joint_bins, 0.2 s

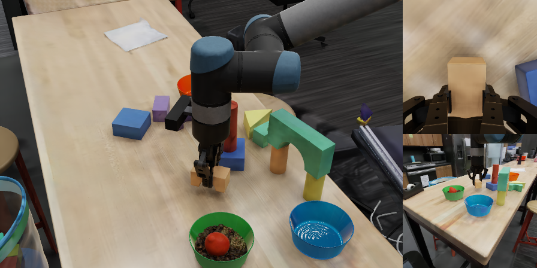R joints -194 -74 102 -118 -90 17, 578 -2 50, 0 0 -100, -51 -86 0, 29. Camera 740 744 729, -15 -79 -60, -98 19 0

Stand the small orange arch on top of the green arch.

128 126 125 134 128 128 1
